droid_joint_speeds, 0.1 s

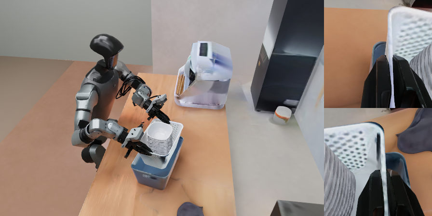R joints -26 -55 -38 -14 89 73 -26, 334 -293 183, 88 0 -48, -10 -98 -18, 4. L joints -77 4 -44 1 -87 24 83, 356 -93 179, 86 -22 -46, -13 -97 22, 4. Camera 556 -893 900, -22 76 -61, 96 28 0

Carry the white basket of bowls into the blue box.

[0.33, 0.21, 0.18, -0.02, -0.68, -0.33, 0.67, 1.00, 0.21, -0.10, -0.24, 0.19, 0.24, -0.19, -0.15, 1.00]
